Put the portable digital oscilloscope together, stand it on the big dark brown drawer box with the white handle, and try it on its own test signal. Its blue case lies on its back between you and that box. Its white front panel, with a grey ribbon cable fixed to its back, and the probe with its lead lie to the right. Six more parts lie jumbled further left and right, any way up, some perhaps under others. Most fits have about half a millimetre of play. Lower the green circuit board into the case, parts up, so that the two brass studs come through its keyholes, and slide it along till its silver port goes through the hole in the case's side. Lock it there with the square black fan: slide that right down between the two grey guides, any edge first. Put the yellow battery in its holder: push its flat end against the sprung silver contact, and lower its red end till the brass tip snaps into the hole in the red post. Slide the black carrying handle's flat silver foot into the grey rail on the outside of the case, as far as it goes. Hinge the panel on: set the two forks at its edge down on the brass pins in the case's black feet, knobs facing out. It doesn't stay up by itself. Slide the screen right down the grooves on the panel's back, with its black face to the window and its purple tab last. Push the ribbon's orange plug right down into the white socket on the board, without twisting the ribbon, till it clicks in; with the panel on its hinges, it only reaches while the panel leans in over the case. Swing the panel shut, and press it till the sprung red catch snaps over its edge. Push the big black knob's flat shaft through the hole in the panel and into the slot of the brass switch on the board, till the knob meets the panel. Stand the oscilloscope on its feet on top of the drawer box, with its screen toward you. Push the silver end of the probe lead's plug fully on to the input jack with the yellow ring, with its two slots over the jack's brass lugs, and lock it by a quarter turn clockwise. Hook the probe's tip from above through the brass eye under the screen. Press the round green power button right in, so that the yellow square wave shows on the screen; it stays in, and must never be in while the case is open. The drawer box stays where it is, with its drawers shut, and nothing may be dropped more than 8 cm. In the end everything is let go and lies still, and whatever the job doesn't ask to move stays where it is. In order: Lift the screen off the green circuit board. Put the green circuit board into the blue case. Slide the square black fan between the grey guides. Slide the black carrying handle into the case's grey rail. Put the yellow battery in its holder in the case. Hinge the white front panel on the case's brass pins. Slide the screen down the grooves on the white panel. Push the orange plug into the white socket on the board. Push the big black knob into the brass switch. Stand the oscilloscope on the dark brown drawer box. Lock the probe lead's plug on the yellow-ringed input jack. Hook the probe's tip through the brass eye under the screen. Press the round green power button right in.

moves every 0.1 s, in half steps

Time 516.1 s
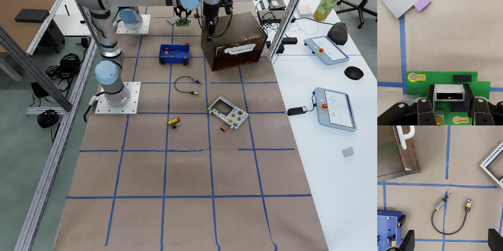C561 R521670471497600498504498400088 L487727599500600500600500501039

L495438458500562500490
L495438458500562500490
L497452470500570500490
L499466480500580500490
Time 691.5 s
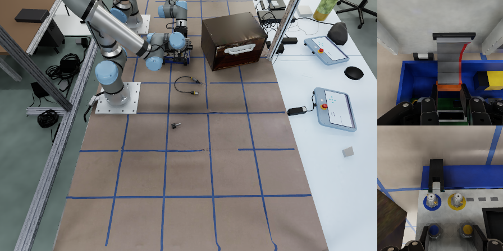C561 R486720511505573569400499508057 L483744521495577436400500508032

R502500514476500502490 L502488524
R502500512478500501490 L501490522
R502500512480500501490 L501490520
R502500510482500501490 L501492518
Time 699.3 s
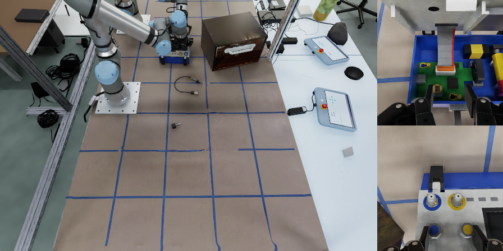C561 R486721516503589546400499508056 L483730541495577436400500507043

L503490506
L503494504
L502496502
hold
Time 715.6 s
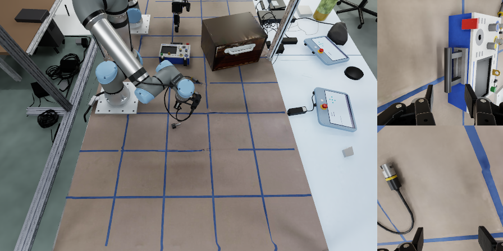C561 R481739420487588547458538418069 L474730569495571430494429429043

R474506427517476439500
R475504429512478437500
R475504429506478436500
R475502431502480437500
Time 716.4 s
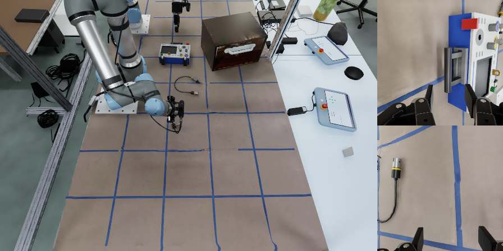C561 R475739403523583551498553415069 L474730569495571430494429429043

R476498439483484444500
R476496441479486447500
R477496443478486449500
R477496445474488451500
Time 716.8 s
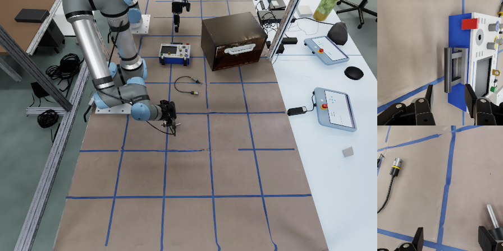C561 R472739396538580546515544412069 L474730569495571430494429429043

R475496447473488456500
R476494449471490458500
R476494451472490462500
R478494453472492466500
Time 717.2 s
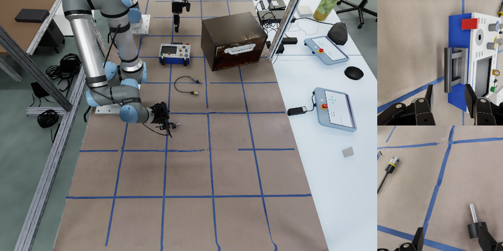C561 R470738390551577539525530408069 L474730569495571430494429429043

R479494457473492468500
R480494461473494472500
R482496464474494474500
R482496466476496477500
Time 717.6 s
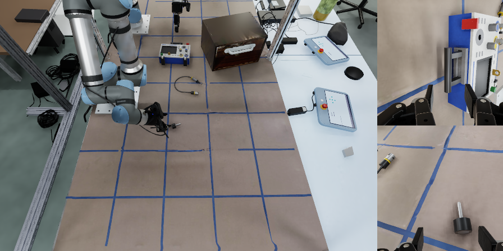C561 R467738385559574533531516406069 L474730569495571430494429429043

R483496470476496479500
R486496474479496483500
R486496478482496487500
R489496482486498488500
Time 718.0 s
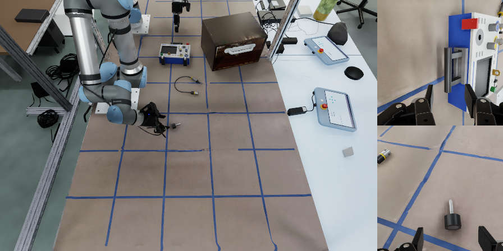C561 R465737382564572527533505406069 L474730569495571430494429429043

R492498485489498492500
R494498491493498493500
R497500494495500497500
hold
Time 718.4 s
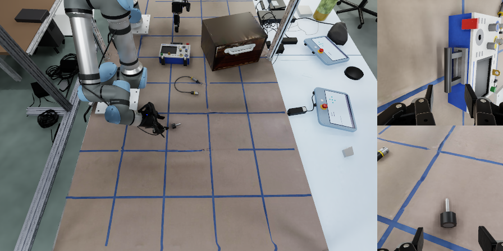C561 R465737380566571525534501406069 L474730569495571430494429429043

hold
hold
hold
hold
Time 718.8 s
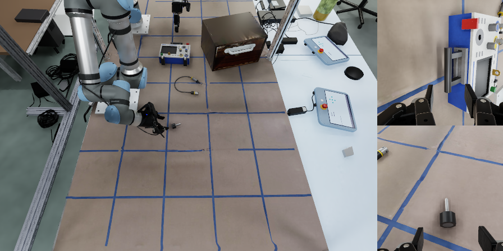C561 R465737380566571524534500406069 L474730569495571430494429429043

R502506500501500496471
R504514501503498491471
R504518501504498489471
R507524503506498487490
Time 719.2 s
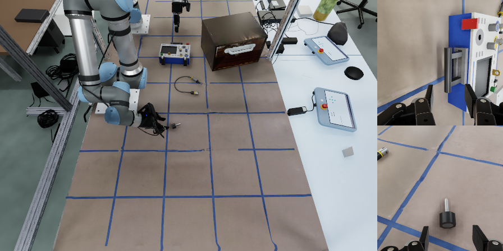C561 R465738380568569525534500406050 L474730569495571430494429429043

R507526503506498485484
R507524503506500485500
R507526503506500485500
R509528505505500483500
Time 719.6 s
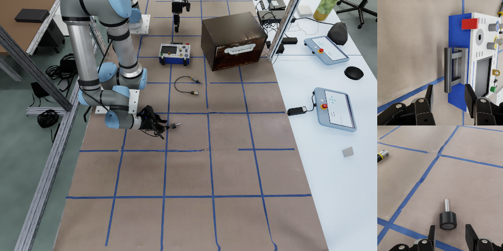C561 R466741380572564527535500406041 L474730569495571430494429429043

R507526503506500485500
R509526505506498487500
R511524504504498489500
R509518505505498491500
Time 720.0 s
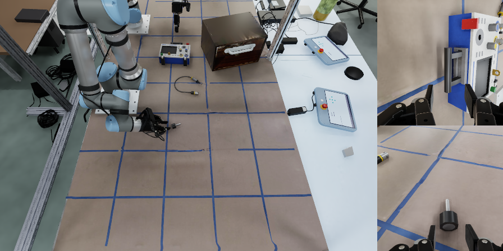C561 R467744381575559528535500406041 L474730569495571430494429429043

R509514503503500493500
R509512503
R509510503
R509508505
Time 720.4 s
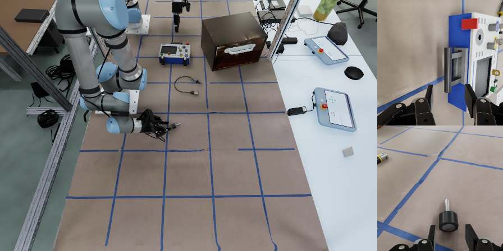C561 R468745381577557529535500406041 L474730569495571430494429429043

R511508504
R511508506
R511508506
R511508506
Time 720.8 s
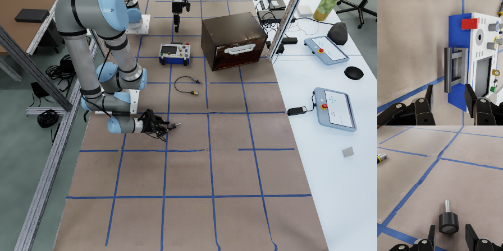C561 R469746382577557529535500406041 L474730569495571430494429429043

R509508505
R509508505
R509508505
R509508505
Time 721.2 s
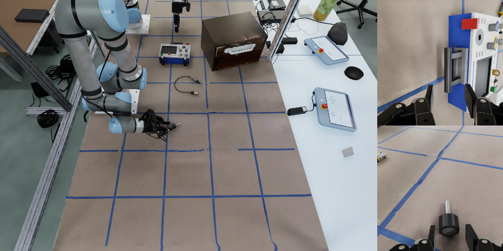C561 R470747382577557529535500406041 L474730569495571430494429429043

R509506505
R509506505
R507506505
R507506505
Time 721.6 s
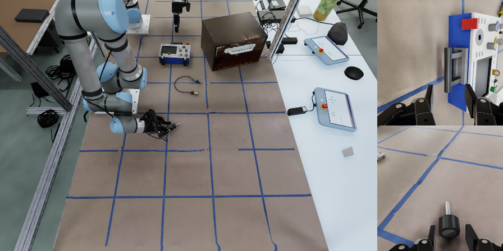C561 R471748382577557529535500406041 L474730569495571430494429429043

R507506505
R507506505
R507506503
R507506503
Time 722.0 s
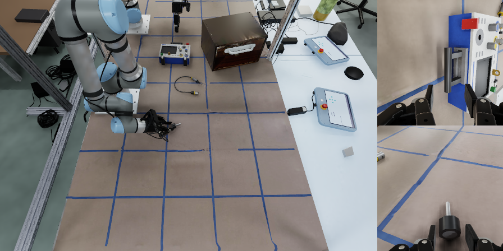C561 R471748383577557529535500406041 L474730569495571430494429429043

R507504503
R507504505
R507504505
R507506505
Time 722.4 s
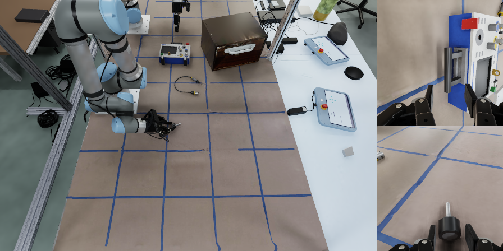C561 R472749383577557529535500406041 L474730569495571430494429429043

R507506505
R505506503
R505504503
R502502502
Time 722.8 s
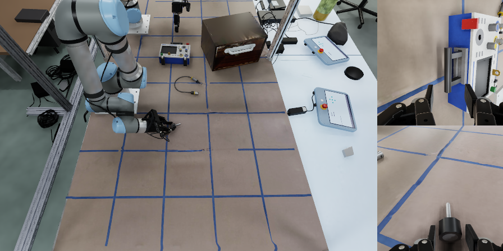C561 R473749383577557529535500406041 L474730569495571430494429429043

hold
hold
hold
R500500502500500500460 L502496510
R500500500500500500460 L503492522
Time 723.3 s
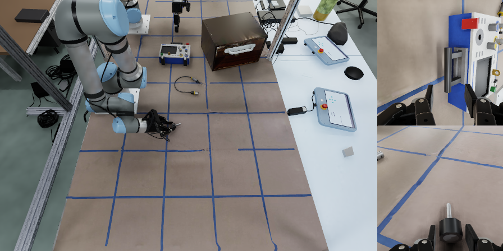C561 R473749383577557529535500406041 L474730569495571430494429429043

R500500500500500500460 L502490528
L506488538
R500500500500500500472 L505486542
R500500500500500500473 L504486540
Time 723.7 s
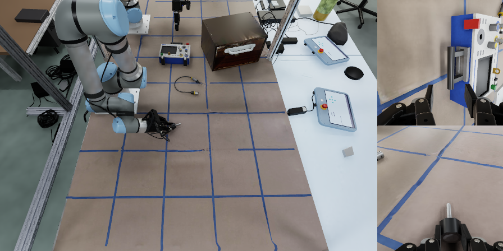C561 R473749383577557529535500406028 L475729573495571430494429429043

R500488500500500500473 L504486540
R500476500 L504488538
R500464500 L504488536
R500458498 L503488534
